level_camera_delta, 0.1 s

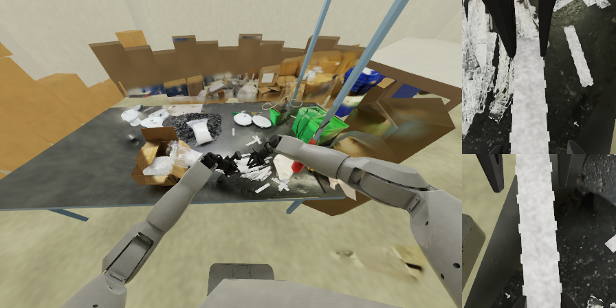R 102 648 470, -68 68 -26, -30 6 95, 19. L 26 635 438, 67 71 24, 32 2 -95, 35. Base. Camera 863, -1 75 66, 100 2 0

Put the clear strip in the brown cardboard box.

R501500499500500500482 L499500501500500500465 B500500500
